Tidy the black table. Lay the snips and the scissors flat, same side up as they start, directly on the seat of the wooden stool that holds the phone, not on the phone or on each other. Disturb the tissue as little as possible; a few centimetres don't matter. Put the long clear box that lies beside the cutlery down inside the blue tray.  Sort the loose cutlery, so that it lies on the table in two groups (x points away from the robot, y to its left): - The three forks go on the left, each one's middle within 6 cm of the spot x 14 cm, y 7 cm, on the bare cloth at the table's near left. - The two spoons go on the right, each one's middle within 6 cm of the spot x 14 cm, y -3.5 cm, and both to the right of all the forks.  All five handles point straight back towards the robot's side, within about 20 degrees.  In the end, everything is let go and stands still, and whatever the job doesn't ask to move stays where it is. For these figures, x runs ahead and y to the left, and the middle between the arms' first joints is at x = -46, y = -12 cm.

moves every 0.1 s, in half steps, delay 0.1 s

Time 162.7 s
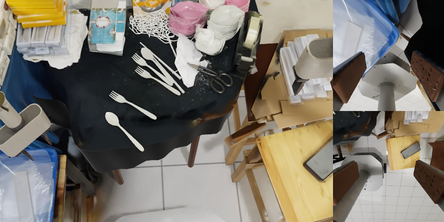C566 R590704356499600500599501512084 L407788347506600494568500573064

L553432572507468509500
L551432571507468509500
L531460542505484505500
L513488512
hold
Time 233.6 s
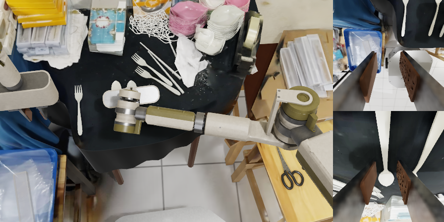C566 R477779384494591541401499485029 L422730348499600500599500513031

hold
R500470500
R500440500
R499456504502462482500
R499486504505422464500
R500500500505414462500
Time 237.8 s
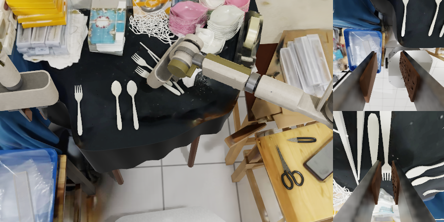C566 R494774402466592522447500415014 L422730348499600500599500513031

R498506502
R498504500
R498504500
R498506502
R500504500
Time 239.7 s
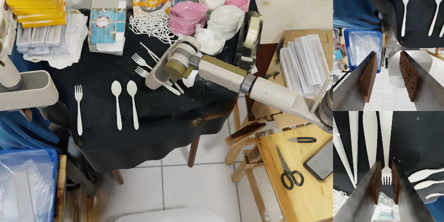C566 R492778403466592522447500415014 L422730348499600500599500513031

R500506502
R498506500
R498504500
R498504502
R498504502
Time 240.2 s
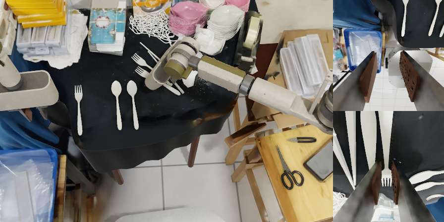C566 R492779404466592522447500415014 L422730348499600500599500513031

hold
hold
hold
hold
hold
R500500500500502500486
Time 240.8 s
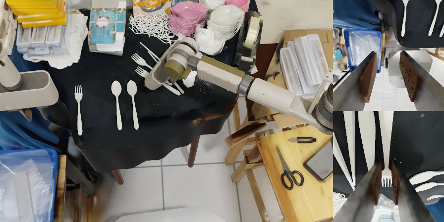C566 R492779404466592522447500415014 L422730348499600500599500513031

R500500500500502502486
R500500500500500500494
R502500500500500500494
R500500500500500500494
R500454500
R500408500
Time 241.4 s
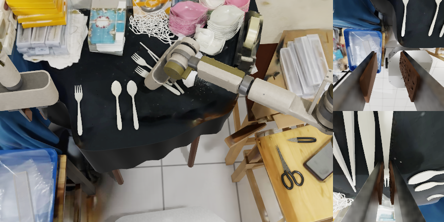C566 R492778403466592521447500415007 L422730348499600500599500513031

R473404478499514508494
R450424451494530513494
R442434438492530513494
R444432440492530513494
R466460465497516508494
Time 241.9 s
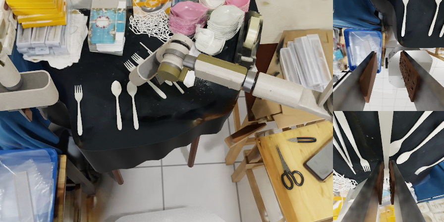C566 R482757393463590524430490429007 L422730348499600500599500513031

R491488493
hold
hold
hold
R496502499500502500494
R484514500498510502494
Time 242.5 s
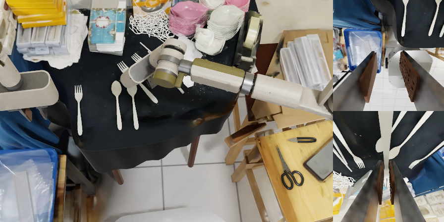C566 R479754390462589525428489432007 L422730348499600500599500513031

R468528500495518505494
R452540496495524509494
R441548490492530511494
R434554483490534511494
R428554478492534513494
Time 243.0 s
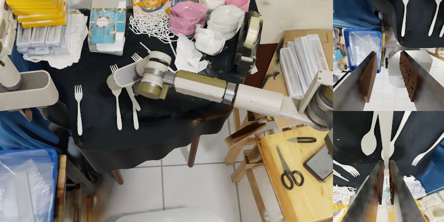C566 R468763390462588530415480451007 L422730348499600500599500513031

R425554472492534515494
R430550468490532515494
R436544465490528515494
R446536468492522513494
R459526474495516509494
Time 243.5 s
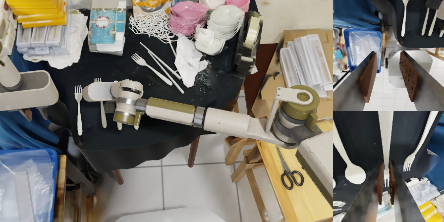C566 R451775384460585535409465480007 L422730348499600500599500513031

R474514482497510504494
R489506492
hold
hold
hold
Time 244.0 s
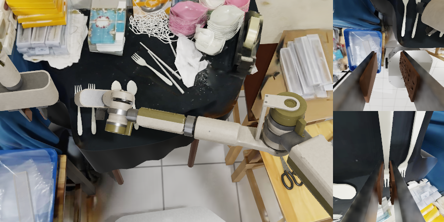C566 R446777381459584536409461487007 L422730348499600500599500513031

hold
R500500500500500500517
R500500500500500502517
R500500500500500500506
hold
hold
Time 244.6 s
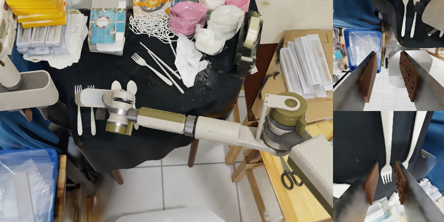C566 R446777381459584536409461487023 L422730348499600500599500513031

hold
R500470500
R500440500
R500456502514474490500
R500488502525448479500
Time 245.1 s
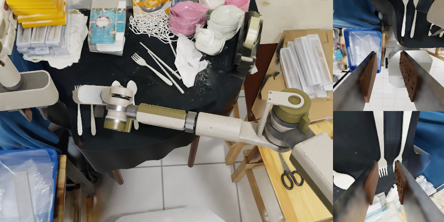C566 R446771381459584536409463482023 L422730348499600500599500513031

R500500500528442475500
R500500500530442476500
R500500500530442476500
R500500500528442475500
R500500500514468486500
